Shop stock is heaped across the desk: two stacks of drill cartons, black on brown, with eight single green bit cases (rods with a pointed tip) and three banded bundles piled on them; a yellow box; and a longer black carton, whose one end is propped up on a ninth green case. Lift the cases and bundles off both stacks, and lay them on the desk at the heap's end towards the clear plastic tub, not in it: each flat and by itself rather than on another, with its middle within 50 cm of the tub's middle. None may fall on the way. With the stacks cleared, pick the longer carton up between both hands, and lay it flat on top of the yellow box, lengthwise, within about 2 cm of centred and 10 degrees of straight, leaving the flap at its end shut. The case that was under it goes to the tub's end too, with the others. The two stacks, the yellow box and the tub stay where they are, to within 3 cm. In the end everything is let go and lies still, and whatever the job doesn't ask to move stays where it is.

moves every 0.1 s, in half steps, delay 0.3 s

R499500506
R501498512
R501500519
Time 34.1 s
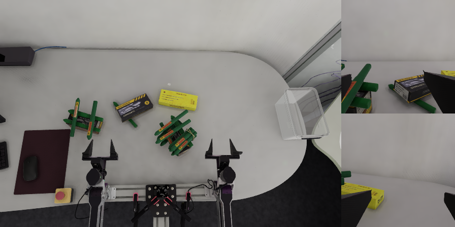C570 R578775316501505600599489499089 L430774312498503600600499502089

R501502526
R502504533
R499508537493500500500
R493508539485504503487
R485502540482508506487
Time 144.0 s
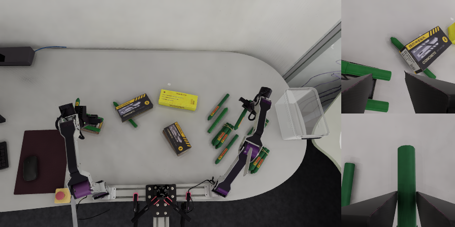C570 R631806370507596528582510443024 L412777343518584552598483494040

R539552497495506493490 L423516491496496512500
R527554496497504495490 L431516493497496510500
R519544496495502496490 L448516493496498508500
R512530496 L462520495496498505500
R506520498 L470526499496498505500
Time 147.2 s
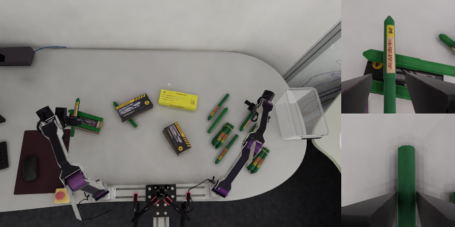C570 R644820370518595524578501437024 L385784344502584554600500497040

R502508496
R503508498
R505508497497500500514 L501516502
R504510495497500500513 L502530506
R501492494498500501511 L501546512
R500474493 L503554515
R493450490 L502544513
R490428493 L503532508
R489440495 L501516504
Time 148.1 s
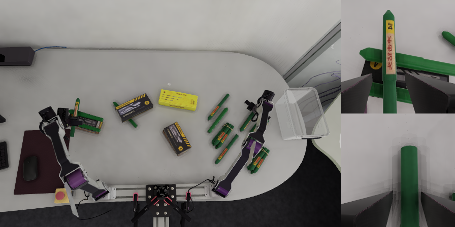C570 R644819370518596523578500437035 L385791346501584554600501496040

R475448496 L501514504
R457454491 L500514507
R445460488496498501513 L501512504500500500460
R443458489497498500513 L501506502500500500460
R442462487497498500507 L500488500500500500473
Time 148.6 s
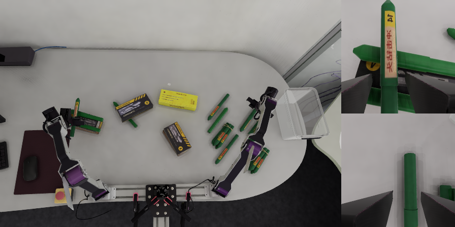C570 R640806369518595524578501437035 L385796347502585553600500496040

R442464487 L500474500500500500479
R463478489 L500478500500500500479
R463478489 L498458501504500502479
R455476485 L500438497
R445470485 L502424496505500504490
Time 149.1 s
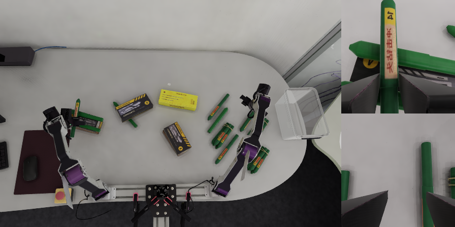C570 R627796368518595525579501438048 L386796346503586551600498496021

R443464489 L500422497508500504490
R467478492 L498446501507500503490
R487494492 L497470502
R500504493 L497488502
R501506492 L497492502
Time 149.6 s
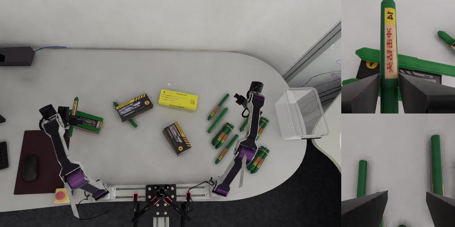C570 R617789367518595525579501438048 L387785345503586551600499496021

R503508493 L497490502
R503508493 L497490502
R503506493 L497490502
R503506493 L497490502
R503506493 L497490502
R503506493 L498492501
R503506493 L500492503
R503506493 L498492501
R503506493 L500492503
R485506489498498504500 L529492499501500494490
R467506482499496508500 L559492497502500489490
R468504483501496509500 L561492496502502489490
R462496488503494508500 L565492495504504488490
R455494488504492509500 L570492495501502484490
